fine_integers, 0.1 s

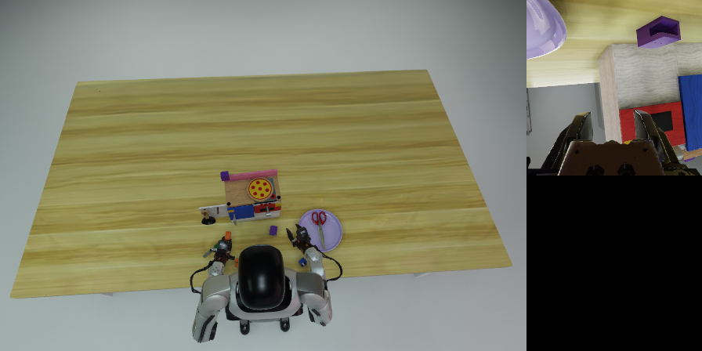R 264 -130 99, 85 39 -34, -38 92 10, 37. L 227 142 84, 87 -18 -46, 22 97 4, 19. Camera -110 -7 1299, 46 -1 -89, -4 -100 -1
26389,-12965,9920,-3110,19107,3648,3691,22730,14234,8432,2503,20390,-1001,1905

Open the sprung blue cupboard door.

26923,-4802,10974,-5119,17975,5146,3846,22663,18547,9361,1891,19928,-550,0
